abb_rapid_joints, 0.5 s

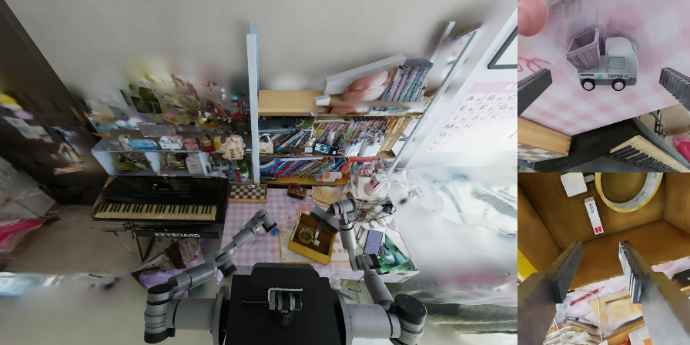R joints 150 -85 -105 -82 15 125 -126, 484 -268 151, 26 -4 -96, 61 78 13, 30. L joints -127 -117 136 -54 13 103 79, 520 160 54, 25 32 -91, -81 59 -1, 87. Camera -112 44 1203, 70 4 -72, 4 -100 -2
T_ROB_R: MoveAbsJ [150.2,-85.0,-105.0,-82.3,14.5,125.1,-125.8], vmax, fine, tool0;
T_ROB_R: g_MoveTo 30.2;
T_ROB_L: MoveAbsJ [-127.5,-116.7,135.6,-54.4,12.9,103.4,78.6], vmax, fine, tool0;
T_ROB_L: g_MoveTo 87.3;

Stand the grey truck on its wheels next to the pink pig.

T_ROB_R: MoveAbsJ [149.8,-85.0,-105.0,-82.3,14.6,125.1,-125.9], vmax, fine, tool0;
T_ROB_R: g_MoveTo 30.7;
T_ROB_L: MoveAbsJ [-127.3,-116.5,135.6,-52.6,12.9,101.6,78.1], vmax, fine, tool0;
T_ROB_L: g_MoveTo 87.6;
